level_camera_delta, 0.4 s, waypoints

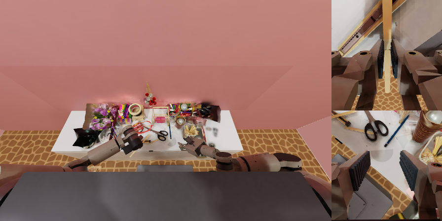R 109 714 214, -37 82 44, 76 0 65, 40. L -194 858 226, -1 100 0, 77 0 -64, 8. Base. Head 0 58. Camera 878, 0 85 53, 100 0 0

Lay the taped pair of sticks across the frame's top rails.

R500500500500500500501 L499446505496536503495 B500500500
